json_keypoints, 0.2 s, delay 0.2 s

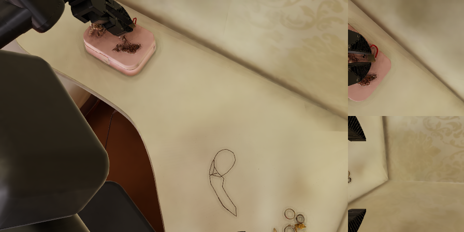R 267 -235 195, 95 13 -28, 14 -99 2, 105. L 374 344 89, 44 -27 -86, -53 -85 -1, 14. Camera 102 -175 954, 23 29 -93, 78 -63 0
{"right": {"points": [152.5, -250.8, 227.8, 258.1, -173.2, 193.8, 275.5, -297.1, 195.7]}, "left": {"points": [321.1, 376.4, 191.6, 364.6, 329.8, 88.5, 382.7, 358.7, 88.7]}}

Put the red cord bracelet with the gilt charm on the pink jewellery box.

{"left": {"points": [321.8, 371.7, 182.2, 366.1, 326.8, 79.1, 381.9, 351.9, 79.2]}}
